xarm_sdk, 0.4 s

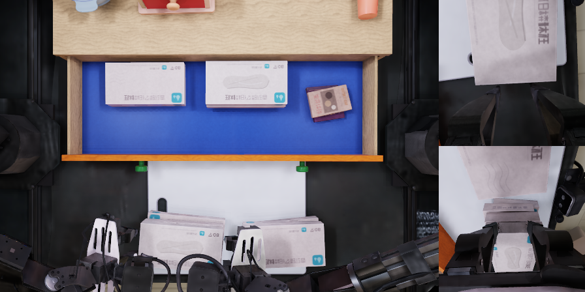R -214 -13 99, 2 36 -93, -100 8 1, 34. L -203 183 87, -1 -34 -94, -100 9 -2, 35. Camera 1 -3 755, -1 1 -100, 0 -100 -1
right.set_servo_cartesian([-214.2, -13.4, 99.5, 179.7, 21.2, -94.7])
right.set_gripper_position(492)
left.set_servo_cartesian([-203.0, 182.5, 87.2, -178.8, -19.7, -95.4])
left.set_gripper_position(496)

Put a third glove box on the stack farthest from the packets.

right.set_servo_cartesian([-201.2, 1.2, 94.4, 180.7, 22.0, -95.3])
right.set_gripper_position(488)
left.set_servo_cartesian([-199.8, 166.0, 94.4, -179.3, -21.6, -94.1])
left.set_gripper_position(485)
